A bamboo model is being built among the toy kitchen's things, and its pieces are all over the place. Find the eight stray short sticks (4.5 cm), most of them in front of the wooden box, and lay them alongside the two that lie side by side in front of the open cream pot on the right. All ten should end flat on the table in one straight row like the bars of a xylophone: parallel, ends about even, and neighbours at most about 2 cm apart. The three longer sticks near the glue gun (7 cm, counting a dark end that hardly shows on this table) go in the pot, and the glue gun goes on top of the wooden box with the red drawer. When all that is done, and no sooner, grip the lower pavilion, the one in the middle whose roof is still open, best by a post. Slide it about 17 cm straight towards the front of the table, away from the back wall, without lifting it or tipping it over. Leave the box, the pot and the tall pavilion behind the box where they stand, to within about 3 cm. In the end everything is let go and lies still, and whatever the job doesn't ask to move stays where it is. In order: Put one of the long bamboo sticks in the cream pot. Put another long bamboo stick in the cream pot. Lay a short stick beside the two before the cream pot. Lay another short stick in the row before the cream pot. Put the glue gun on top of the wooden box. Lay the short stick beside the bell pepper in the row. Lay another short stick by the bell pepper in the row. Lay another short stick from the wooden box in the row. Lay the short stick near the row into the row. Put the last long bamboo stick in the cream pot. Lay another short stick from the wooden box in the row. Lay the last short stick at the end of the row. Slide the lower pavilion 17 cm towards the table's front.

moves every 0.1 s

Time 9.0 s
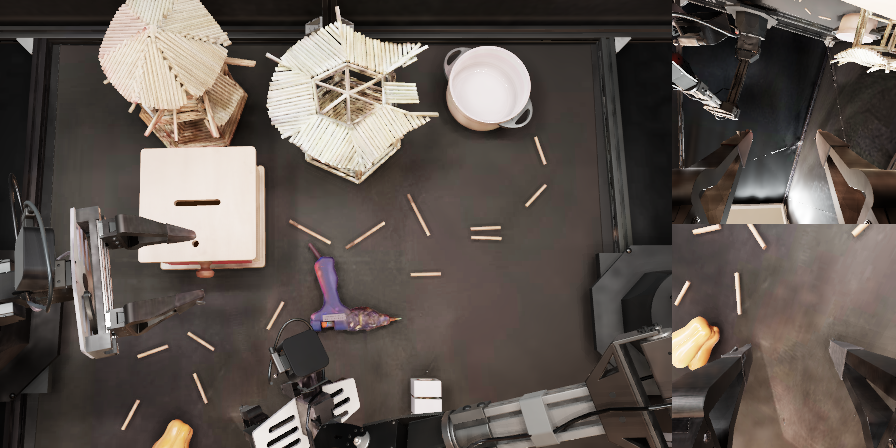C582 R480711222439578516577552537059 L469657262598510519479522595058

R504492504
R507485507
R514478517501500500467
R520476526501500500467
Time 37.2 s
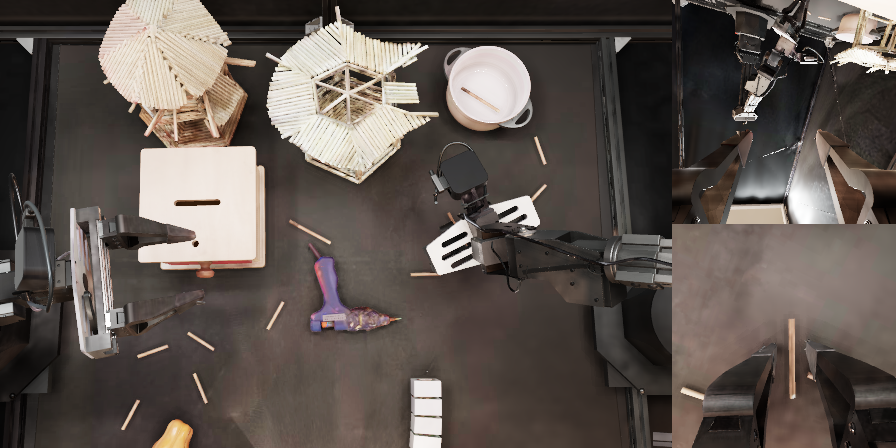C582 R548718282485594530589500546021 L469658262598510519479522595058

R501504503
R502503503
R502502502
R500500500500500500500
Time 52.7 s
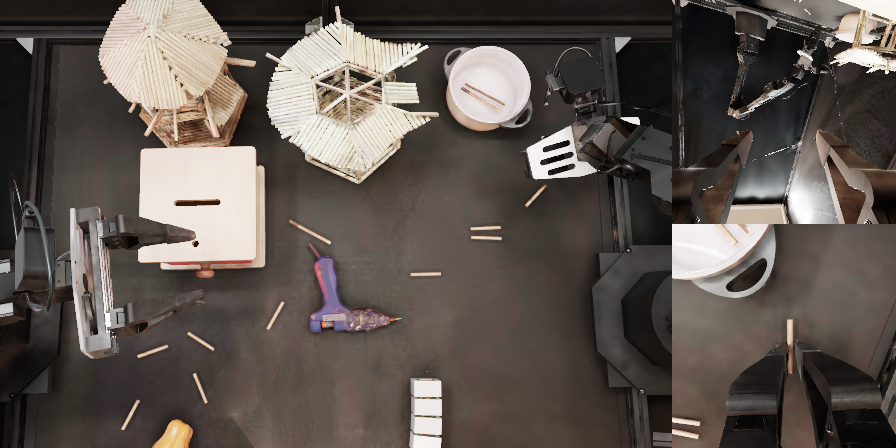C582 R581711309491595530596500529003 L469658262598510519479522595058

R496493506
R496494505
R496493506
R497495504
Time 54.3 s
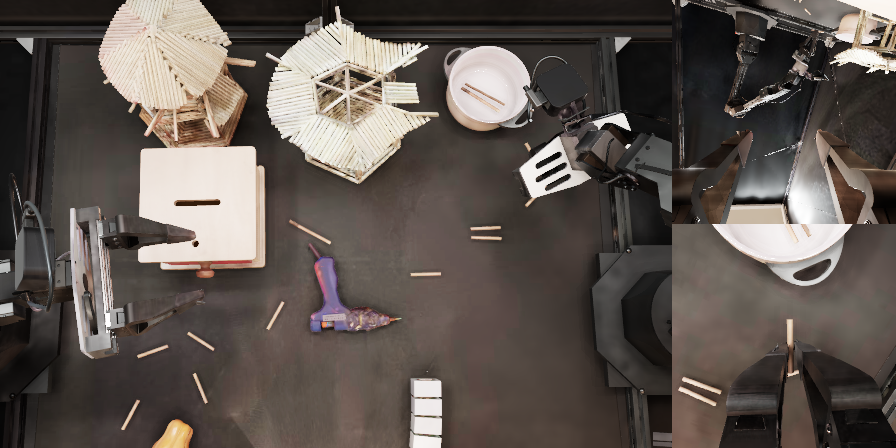C582 R573705304482594529586501551003 L469658262598510519479522595058

R478502467498479499497
R479504468499479499497
R482505472499479499497
R484506475498479499497
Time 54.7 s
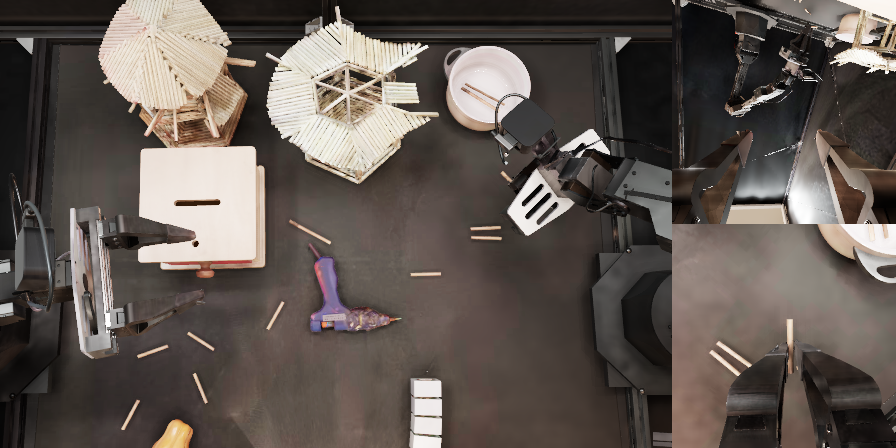C582 R565705295475594523569500572003 L469658262598510519479522595058

R487507478498479499497
R488508480498479500497
R490510482498479500497
R492511484498480499497
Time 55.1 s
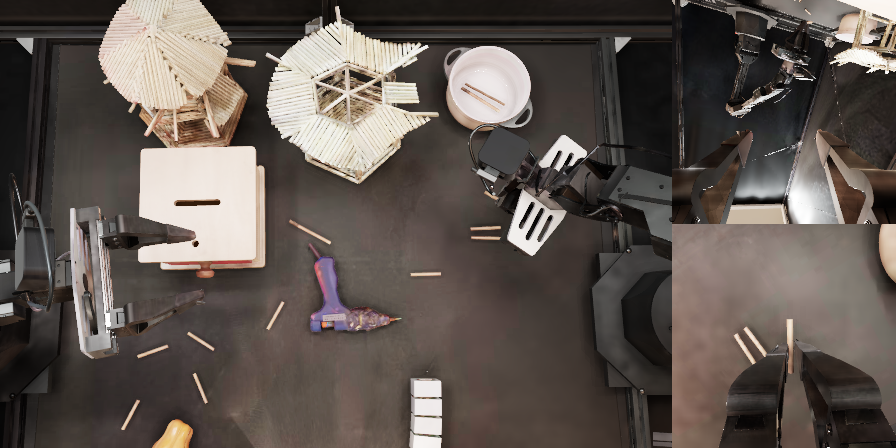C582 R561706289469594515546501589003 L469658262598510519479522595058

R496513487498481499497
R498515490498480499497
R501516494498481499497
R503515497498482499497
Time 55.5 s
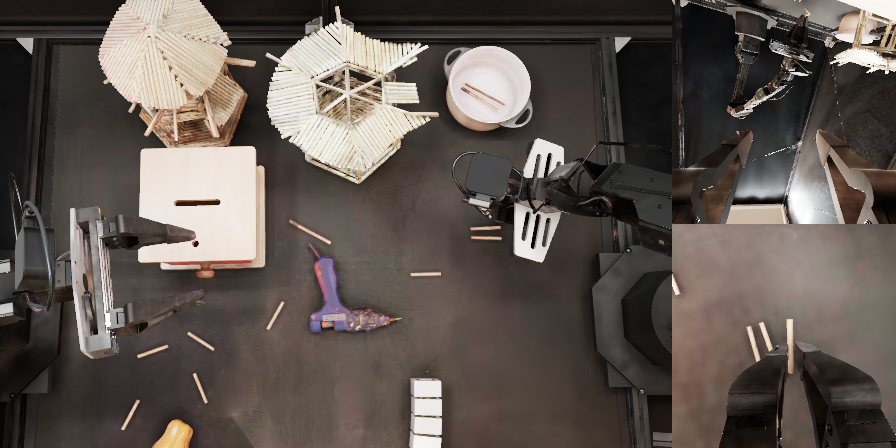C582 R559709287467594506519500598003 L469658262598510519479522595058

R504514497498483499497
R503513497497483500497
R503513497497490500497
R502512498497496500497
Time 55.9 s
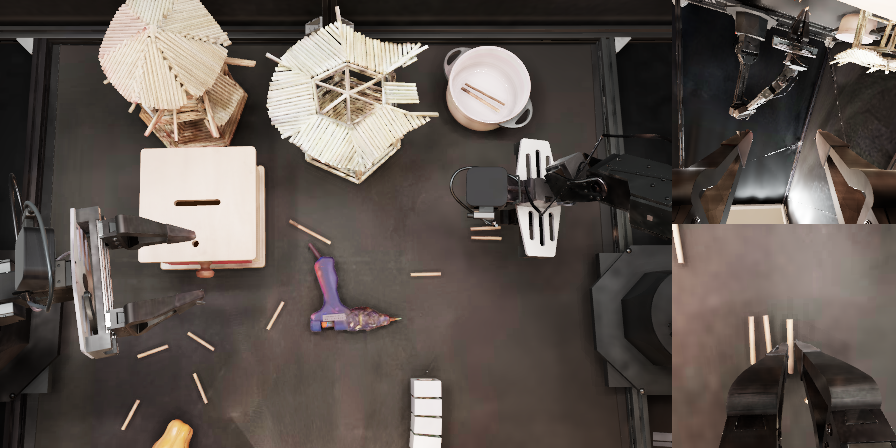C582 R559713286466594498499501600003 L469658262598510519479522595058

R501509499
R502510499
R503511499
R503511499
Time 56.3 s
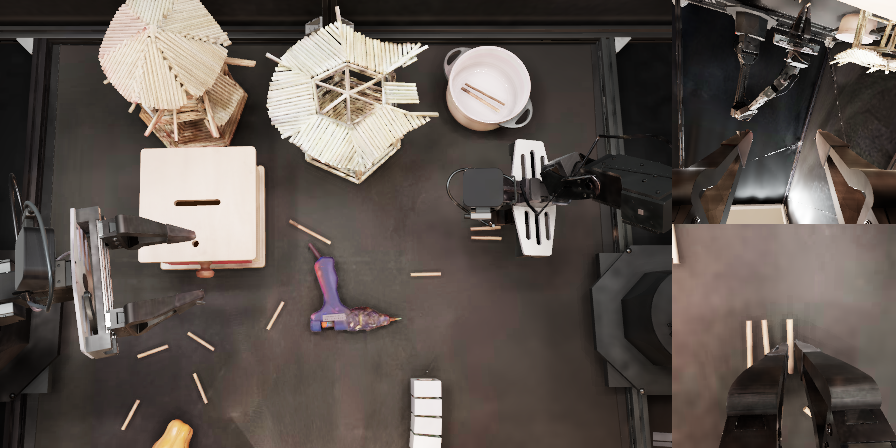C582 R558715287465594498497501600003 L469658262598510519479522595058

R504509497
R505507497
R505506496
R505506496
R505505496
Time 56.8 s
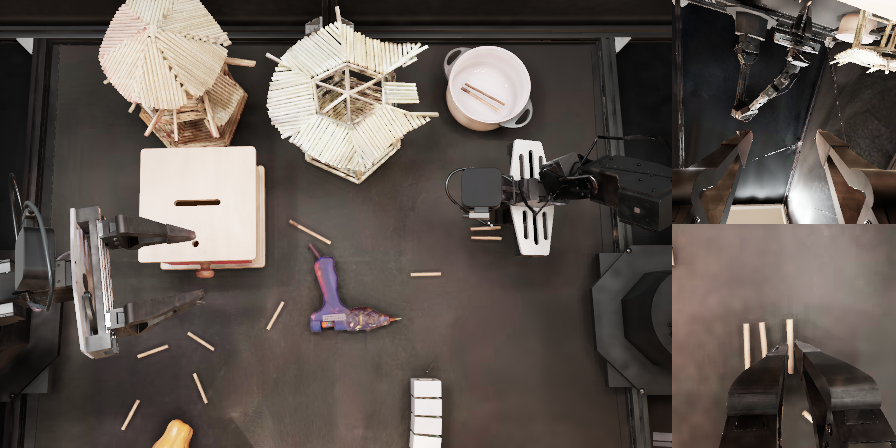C582 R558716287465594498498501600003 L469658262598510519479522595058

R505505496
R504503498
R503503498
R502502499
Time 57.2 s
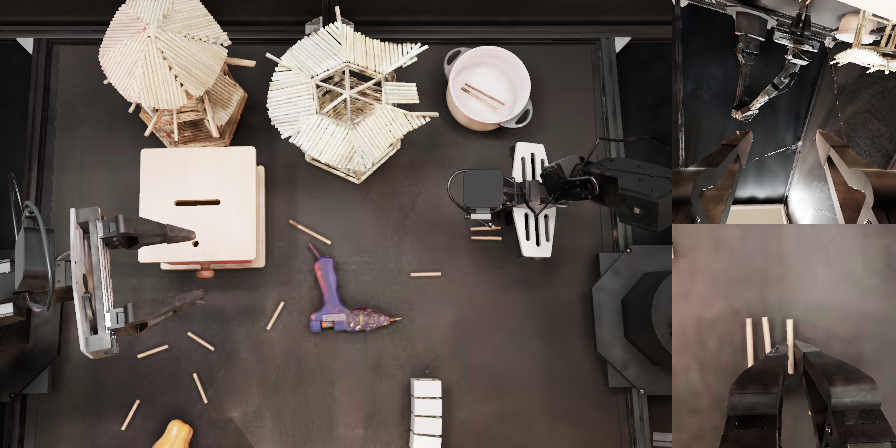C582 R559717286466594497499503600003 L469658262598510519479522595058

hold
hold
hold
R500500500500500500514
R500500500500500500506
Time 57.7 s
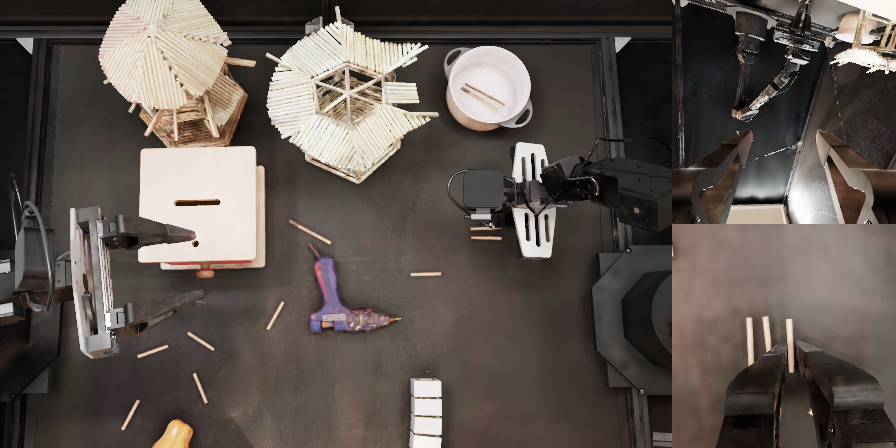C582 R560717286466594497499503600008 L469658262598510519479522595058

hold
hold
hold
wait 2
R500490500
